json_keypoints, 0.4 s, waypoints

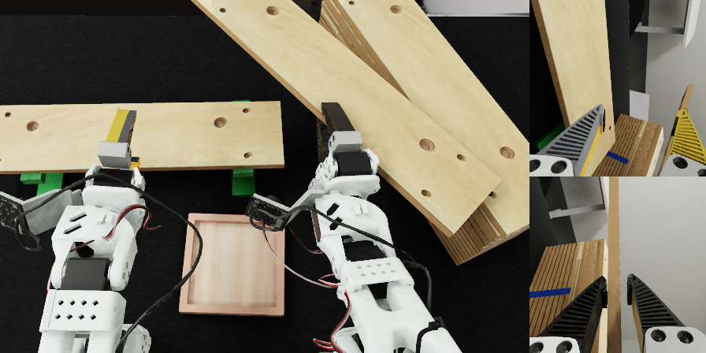R 251 -86 175, 99 13 -3, 4 -13 99, 8. L 217 115 150, 89 0 -45, 45 -7 89, 45. Camera -13 -6 573, 43 -3 -90, 0 -100 3
{"right": {"points": [131.7, -101.7, 178.2, 249.9, -83.8, 161.0, 251.2, -87.4, 188.9]}, "left": {"points": [109.9, 115.4, 204.5, 231.6, 112.8, 179.3, 202.5, 117.3, 121.6]}}

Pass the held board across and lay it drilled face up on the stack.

{"right": {"points": [158.8, -145.5, 179.3, 276.4, -160.8, 158.2, 278.0, -162.7, 178.1]}, "left": {"points": [126.4, 128.4, 174.3, 240.9, 138.1, 126.0, 199.0, 135.0, 73.3]}}
